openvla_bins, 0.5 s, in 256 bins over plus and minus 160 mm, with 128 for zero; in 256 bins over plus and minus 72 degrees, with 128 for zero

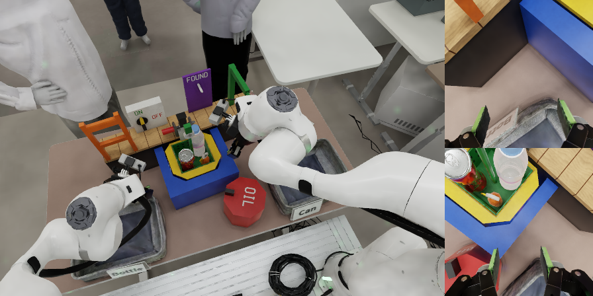R 41 -10 884, -26 28 92, 42 -83 37, 59. L -302 129 923, 2 -5 100, 96 27 -1, 87. Camera 988, 0 -50 -86

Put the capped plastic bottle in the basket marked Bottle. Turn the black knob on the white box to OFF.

81 92 112 120 96 103 124 154 90 108 116 108 104 173
